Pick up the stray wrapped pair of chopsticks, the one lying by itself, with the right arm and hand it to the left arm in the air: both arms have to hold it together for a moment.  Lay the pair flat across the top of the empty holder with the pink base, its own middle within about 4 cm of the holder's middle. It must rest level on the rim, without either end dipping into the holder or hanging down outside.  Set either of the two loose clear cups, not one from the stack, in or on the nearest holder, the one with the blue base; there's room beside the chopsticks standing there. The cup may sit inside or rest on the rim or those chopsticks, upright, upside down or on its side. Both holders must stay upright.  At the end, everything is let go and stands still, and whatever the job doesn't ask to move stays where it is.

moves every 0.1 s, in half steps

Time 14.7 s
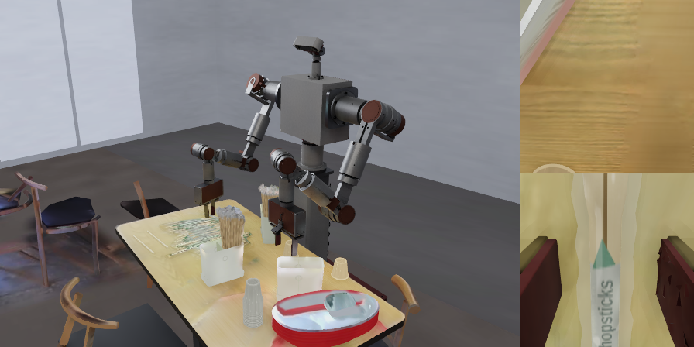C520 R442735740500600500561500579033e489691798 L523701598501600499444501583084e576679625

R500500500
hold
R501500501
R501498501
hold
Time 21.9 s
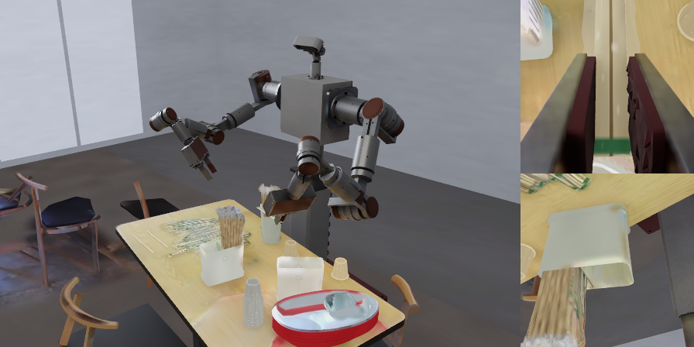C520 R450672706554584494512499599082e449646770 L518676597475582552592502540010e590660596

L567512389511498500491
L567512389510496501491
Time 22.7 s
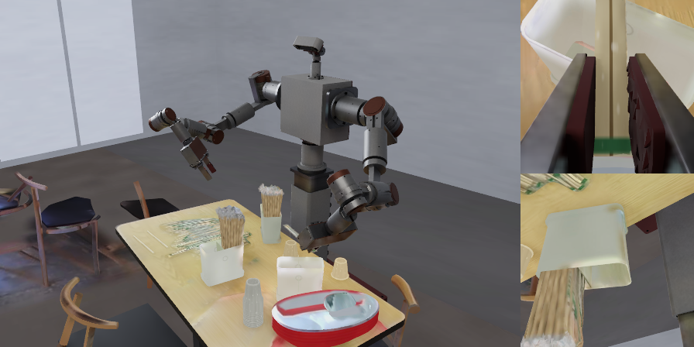C520 R450672706555584495512499599082e448645770 L540680562473574561591499542010e601643583

L503500494
hold
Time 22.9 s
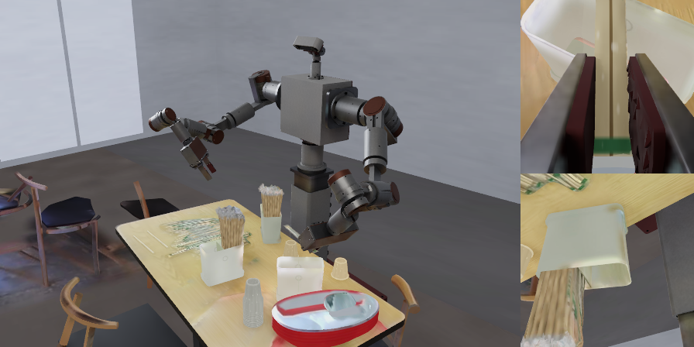C520 R450672706555584495512499599082e448645770 L540680562473575561591499542010e601643583

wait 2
L501512501
L500526503500498500491
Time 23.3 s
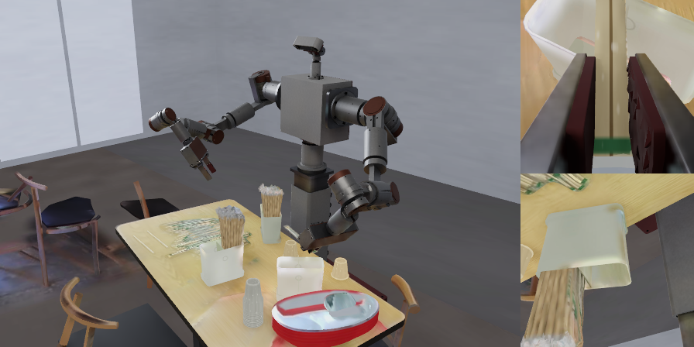C520 R450672706555584495512499599082e448645770 L540681562472575560591500542010e602643583

L502556507500496500491
L502580510499494501491
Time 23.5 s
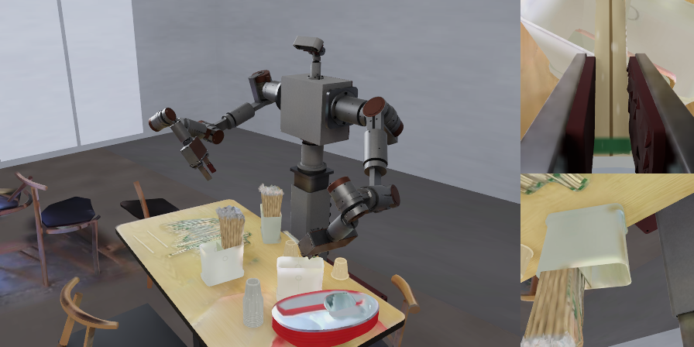C520 R450672706555584495512499599082e448645770 L540688562471575560590500544010e603647585

L503580508
L503570506
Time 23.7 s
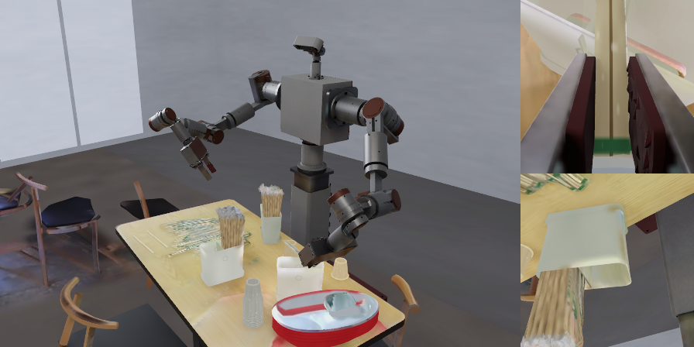C520 R450672706555584495512499599082e448645770 L540696563470575559590501544010e604651587

L501550501
L501532501
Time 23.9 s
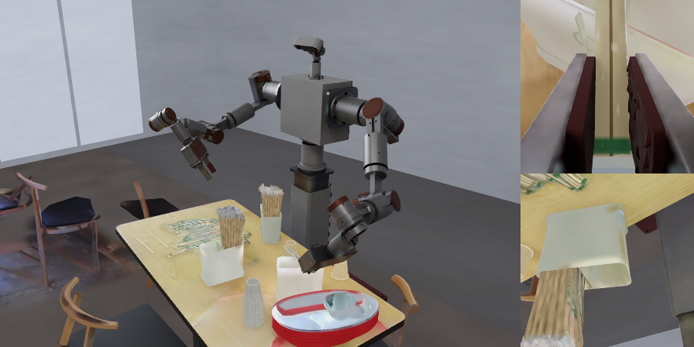C520 R450672706555584495512499599082e448645770 L540700563470575559589501545010e604652587

L501520501
L500512500
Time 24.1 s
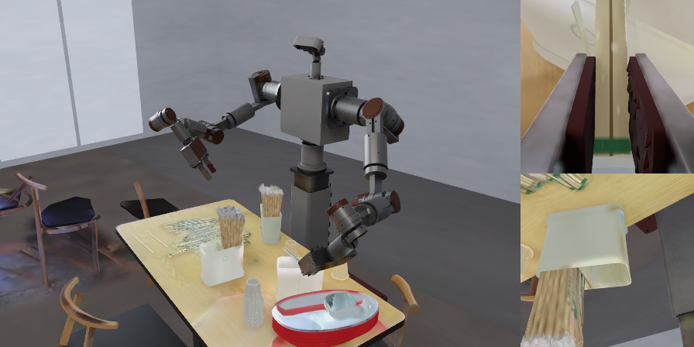C520 R450672706555584495512499599082e448645770 L540702563470575559589501545010e604652588

L500506500
hold
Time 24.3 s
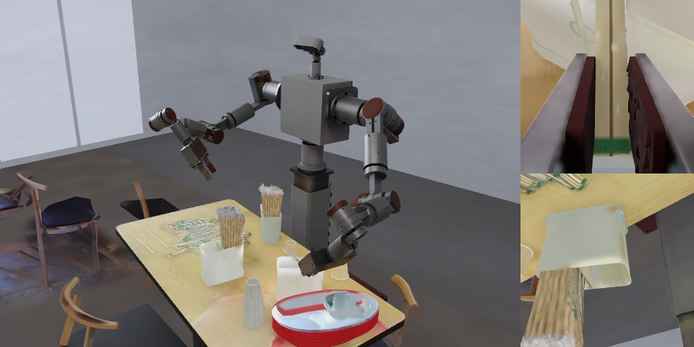C520 R450672706555584495512499599082e448645770 L540702563470575559589501545010e604652588

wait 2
L500502500
L500504500
L500504500
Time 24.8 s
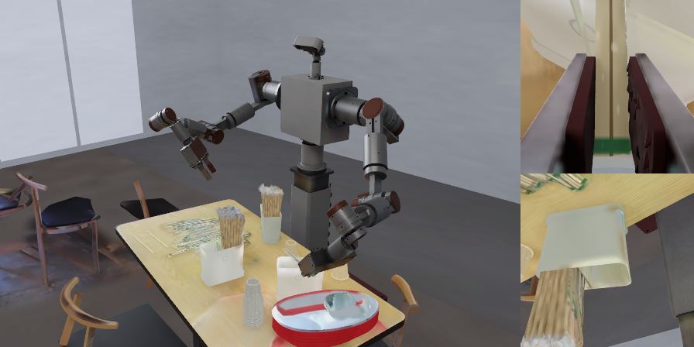C520 R450672706555584495512499599082e448645770 L540703563470575559589501545010e604652588

L500504500
L500504500
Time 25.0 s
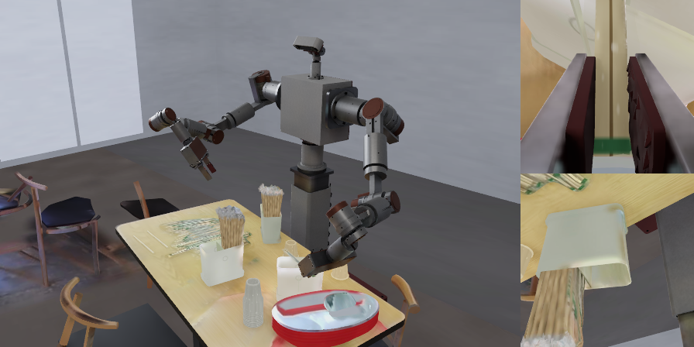C520 R450672706555584495512499599082e448645770 L540703563470575559589501545010e604652588

L500506500
hold
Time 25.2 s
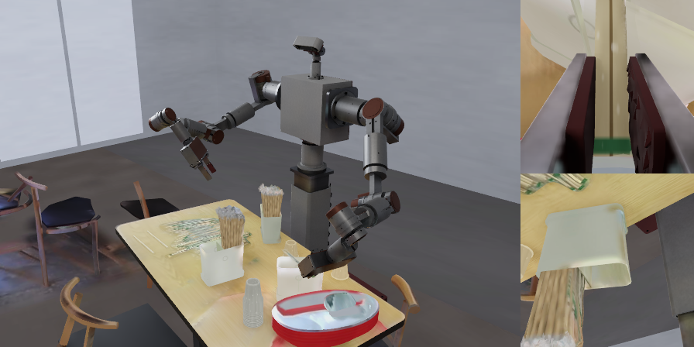C520 R450672706555584495512499599082e448645770 L540704563470575559589501545010e604652588

hold
L500504500
L500506500
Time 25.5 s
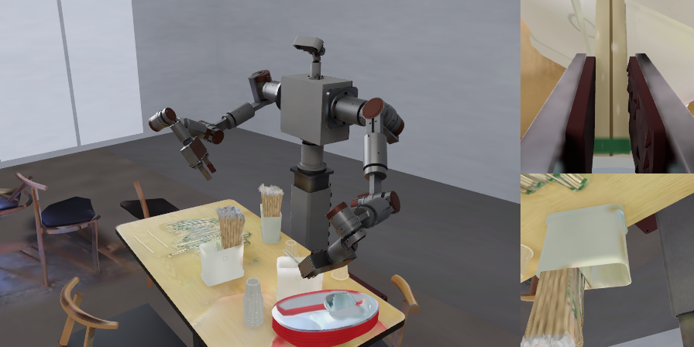C520 R450672706555584495512499599082e448645770 L540704563470575559589501545010e604652588

L500500500
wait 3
L500502500500500500514
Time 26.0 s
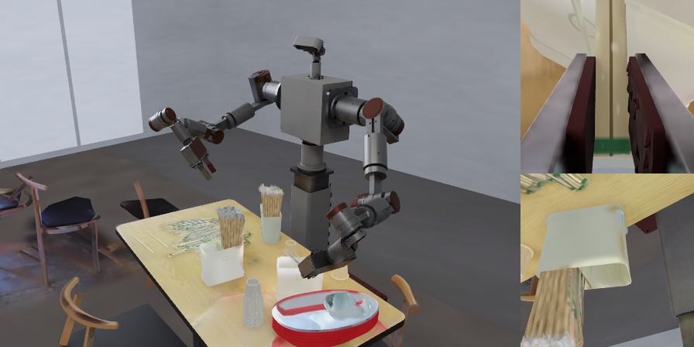C520 R450672706555584495512499599082e448645770 L540704563470575559589501545012e604653588

L500500500500500500514
L500500500500500500510
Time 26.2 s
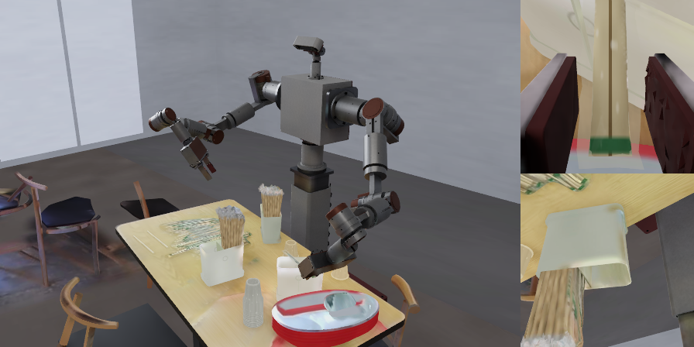C520 R450672706555584495512499599082e448645770 L540704563470575559589501545023e604653588

hold
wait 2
L500484500
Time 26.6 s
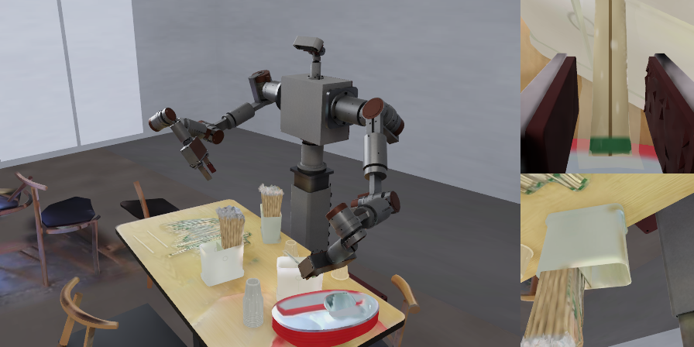C520 R450672706555584495512499599082e448645770 L540704563470575559589501545023e604653588

L500470500
L488448519497498497500
